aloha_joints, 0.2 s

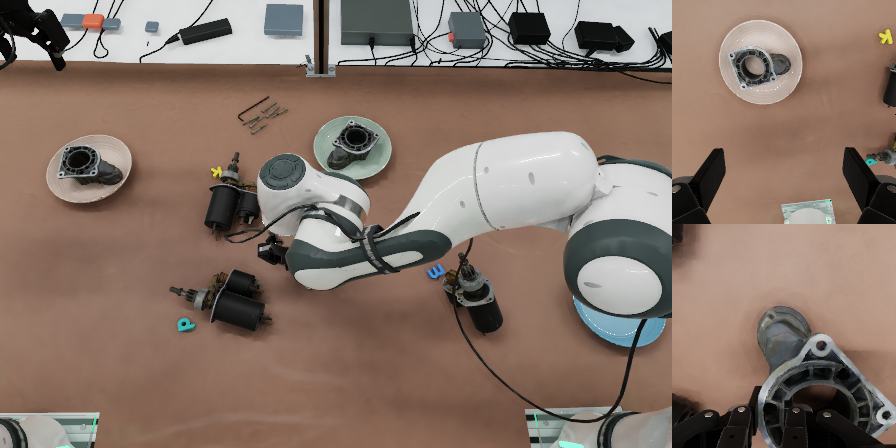R joints 34 46 29 -93 -27 132 69, 369 57 42, 0 0 -100, 5 -100 0, 22. L joints -2 19 0 -80 2 90 8, 619 499 358, -14 3 -99, -19 -98 -1, 88. Camera -2 -4 951, 46 -3 -89, -1 -100 3
[-0.036, 0.340, -0.005, -1.398, 0.027, 1.575, 0.133, 1.00, 0.585, 0.805, 0.498, -1.616, -0.463, 2.295, 1.209, 0.25]

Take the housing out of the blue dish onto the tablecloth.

[-0.036, 0.340, -0.005, -1.398, 0.027, 1.575, 0.133, 1.00, 0.585, 0.805, 0.498, -1.616, -0.463, 2.295, 1.209, 0.50]
